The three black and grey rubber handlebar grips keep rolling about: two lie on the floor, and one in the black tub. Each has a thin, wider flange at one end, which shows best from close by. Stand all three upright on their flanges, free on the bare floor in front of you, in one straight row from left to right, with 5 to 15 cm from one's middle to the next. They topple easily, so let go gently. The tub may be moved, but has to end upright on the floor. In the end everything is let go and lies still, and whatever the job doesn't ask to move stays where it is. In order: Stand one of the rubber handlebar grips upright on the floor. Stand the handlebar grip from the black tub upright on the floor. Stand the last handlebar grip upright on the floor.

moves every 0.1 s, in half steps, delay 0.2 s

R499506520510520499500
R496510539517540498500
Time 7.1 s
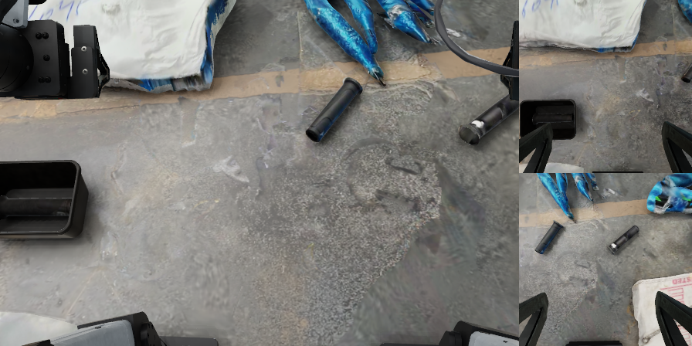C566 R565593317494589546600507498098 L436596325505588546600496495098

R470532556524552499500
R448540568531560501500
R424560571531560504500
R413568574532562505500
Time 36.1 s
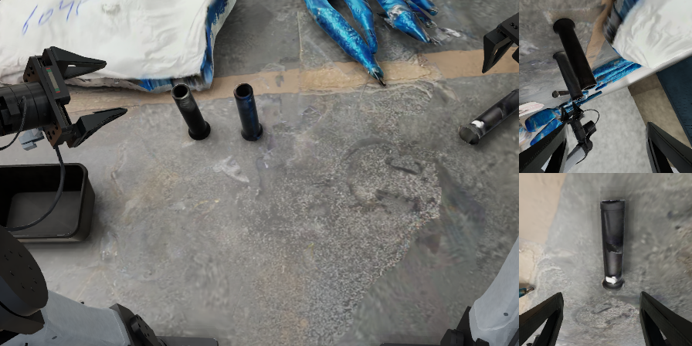C566 R580645348482598499555510417070 L437626341568549555461461583069

R502504493
R500504494
R499502496
hold
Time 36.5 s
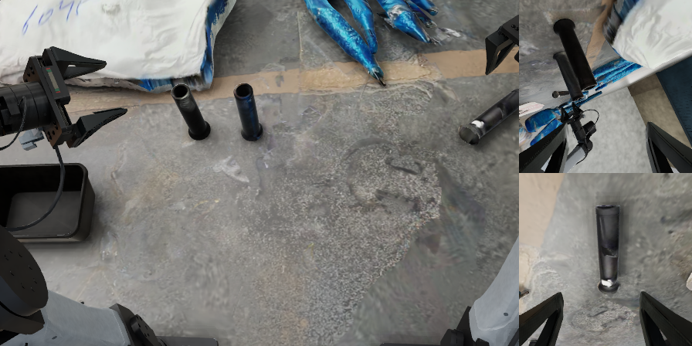C566 R582645348484599498557507418070 L437626341568549555461461583069

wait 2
R507526516509500497500
R516554532517498495500
R512586524516498493500
R509594522516498493500
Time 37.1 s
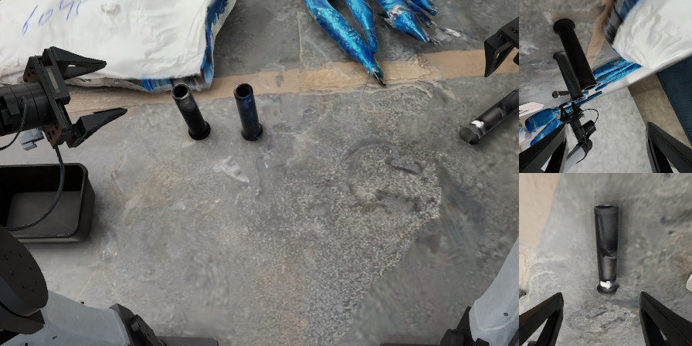C566 R582648348484599497557507418070 L437626341568549555461461583069

R505578511513500496500
R504558510509500497500
R503532509507500499482
R501520504503500500482
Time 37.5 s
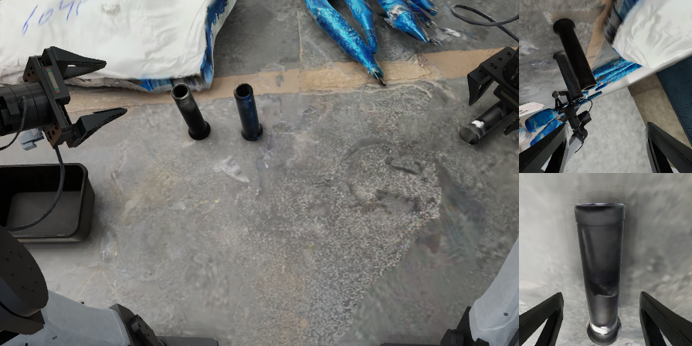C566 R581664345484599496558506419070 L437626341568549555461461583069

R499512501501500499490
R500506503
R501504504
R503502503
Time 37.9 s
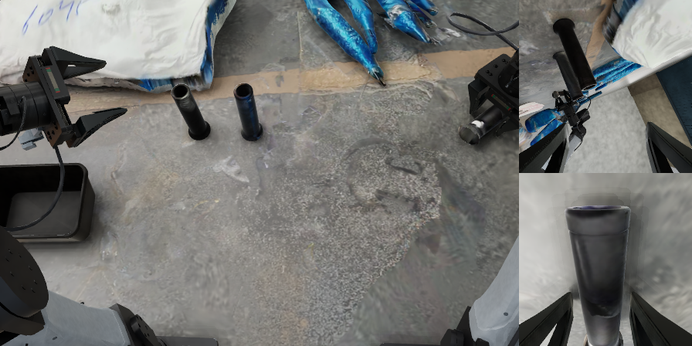C566 R581666345484599497558507419053 L437626341568549555461460583070

R501502504
R501502504
R501500504
hold
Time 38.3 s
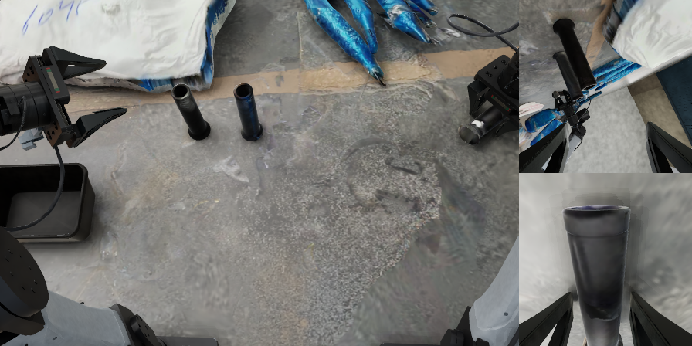C566 R581667345485599497558507419053 L437626341568549555461460583070

hold
hold
hold
hold
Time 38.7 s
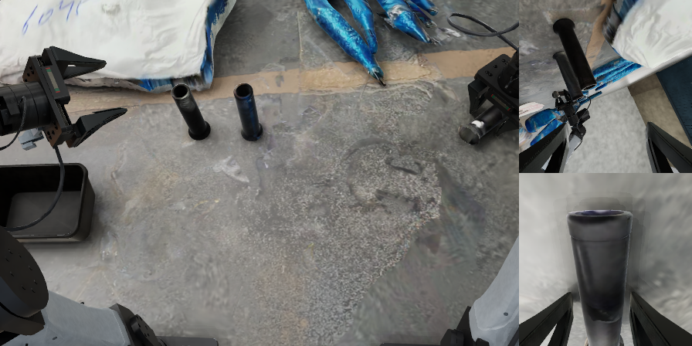C566 R581667346485599498558507419053 L437626341568549555461460583070

R501500499500500500463
R500498500500500500463
R500498500501500501481
R499498501501500501486
R499498501501500501486
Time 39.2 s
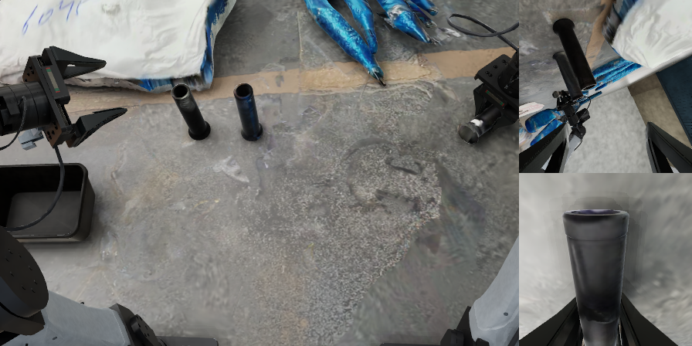C566 R581667346485599498558507419030 L437626341568549555461460583070

R497500500501500501486
R487480504503500503490
R477462508504500504490
R454442527525484506490
R431424546546470509490
R413410551568452508490
R413406559585442508490
R419414554587438508490
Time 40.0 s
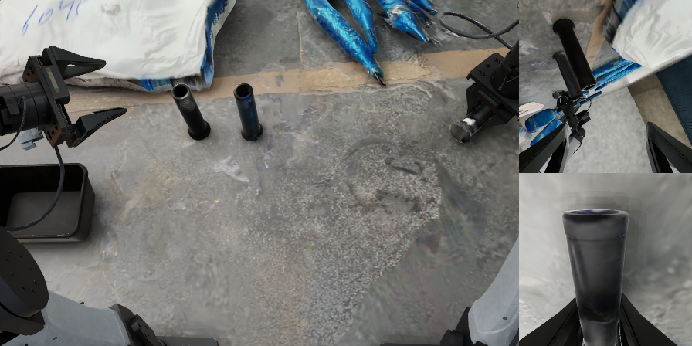C566 R576664346483598504563514424030 L437626341568549555461460583070

R420422553587438508490
R416426551587438508490
R411422548589436510490
R411416548592436510490
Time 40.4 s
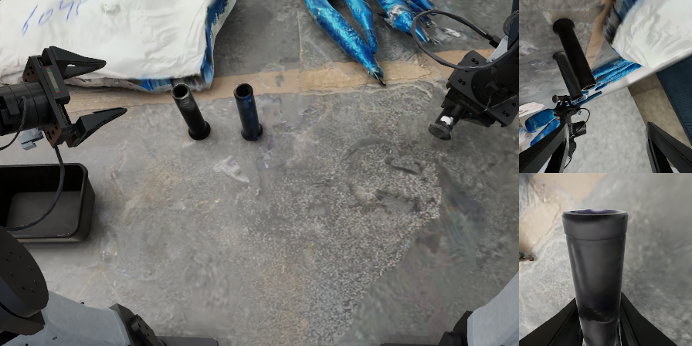C566 R563657346473592530578539452030 L437626341568549555461460583070

R409412547594436510490
R408410545596434509490
R404408541597434507490
R404406538599434509490
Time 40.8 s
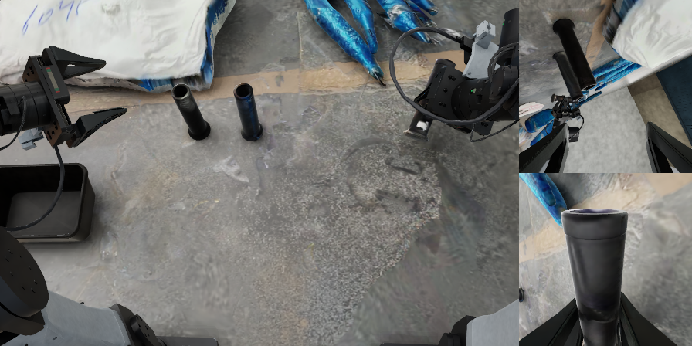C566 R552654345457577548584554489030 L437626341568549555461460583070

R404404532602434509490
R404402527602434509490
R405402521604434509490
R403406514604434509490
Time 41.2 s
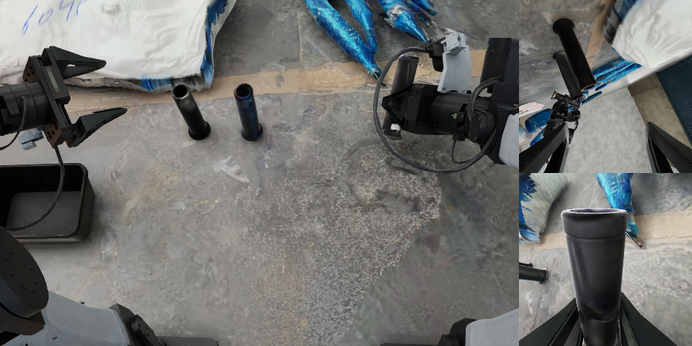C566 R541652346441558555579556525030 L437626341568549555461460583070

R405420507600434507490
R407434497596436509490
R407436491596436509490
R414450487589440510490
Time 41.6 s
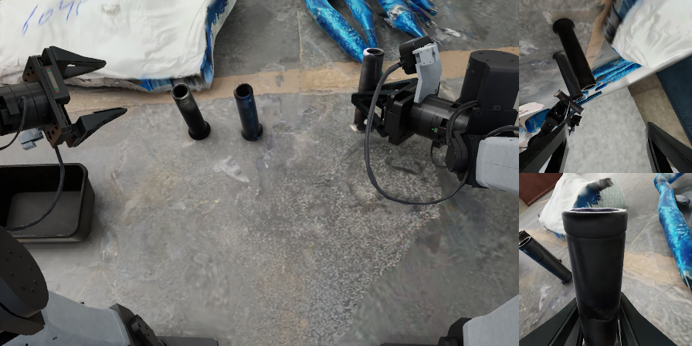C566 R529647347423534554563543564030 L437626341568549555461460583070

R420460485583442507490
R434472488569452506490
R446478495561458506490
R466488502545472504490
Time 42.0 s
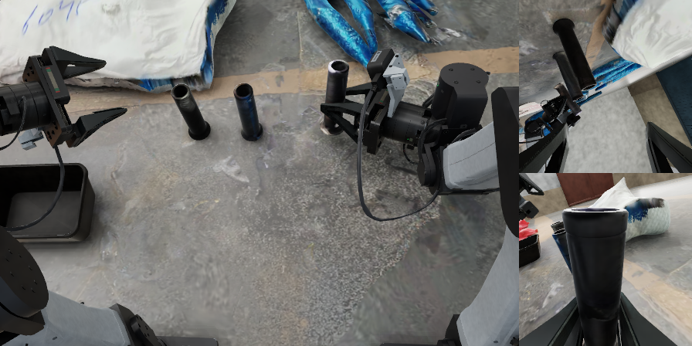C566 R515649346408513536538521590030 L437626341568549555461460583070

R479500504528480504490
R487492501521488502490
R490484501518490502490
R490476501517492501490
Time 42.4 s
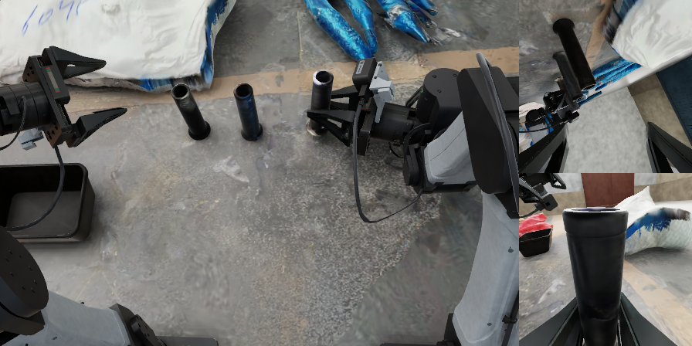C566 R511653346404507526527510596030 L437626341568549555461460583070

R491478503514492500490
R491480503513494502490
R493482501513494502490
R494484500511496500490
